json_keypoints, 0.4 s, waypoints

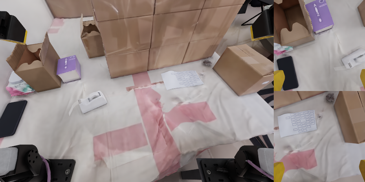R 280 -355 306, 48 0 -88, -1 -100 0, 94. L 276 358 299, 46 1 -89, 0 -100 -1, 94. Camera -16 1 462, 60 0 -80, 0 -100 0
{"right": {"points": [222.3, -354.6, 411.4, 280.8, -297.7, 306.4, 279.4, -412.1, 306.0]}, "left": {"points": [220.8, 357.1, 405.6, 276.2, 301.0, 298.5, 275.9, 415.4, 299.5]}}

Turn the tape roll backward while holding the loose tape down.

{"left": {"points": [215.7, 338.8, 389.6, 272.4, 290.8, 286.9, 264.0, 371.3, 277.0]}}
